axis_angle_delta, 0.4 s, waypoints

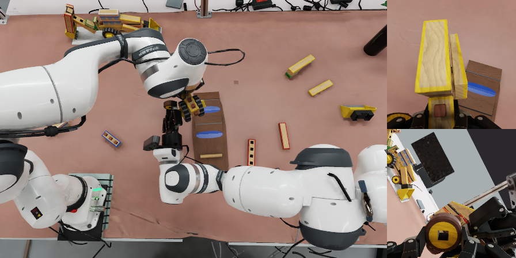R 312 134 245, 100 4 7, -4 -49 87, 51. L 362 86 254, 19 12 -97, 35 -93 -5, 33. Camera -49 27 1057, 31 3 -95, 0 -100 -3

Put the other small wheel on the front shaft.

right position: 0.0 0.1 -0.1; rotation: -0.98 0.18 0.06 0.2; gripper: 1.1
left position: 0.2 0.0 0.0; rotation: 0.08 -0.16 0.98 0.2; gripper: 0.0
